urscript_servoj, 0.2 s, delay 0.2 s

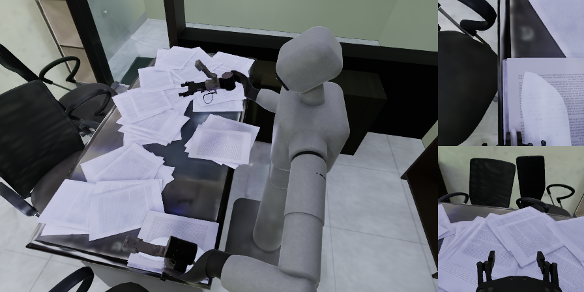R joints 1 26 19 -89 16 21 26, 559 -429 166, 96 11 -25, 12 -99 4, 71. L joints -43 84 72 -100 -105 39 19, 389 413 37, 34 -7 -94, 0 -100 8, 10. Camera 157 676 1005, 12 -66 -74, -98 -19 1
servoj([0.0244, 0.4531, 0.3334, -1.5609, 0.2782, 0.3630, 0.4573]) # right
rq_move(0) # right
servoj([-0.7583, 1.4618, 1.2517, -1.7409, -1.8261, 0.6891, 0.3301]) # left
rq_move(219) # left

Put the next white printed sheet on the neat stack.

servoj([-0.7976, 1.4938, 1.2173, -1.8382, -1.9309, 0.7325, 0.4447]) # left
rq_move(170) # left
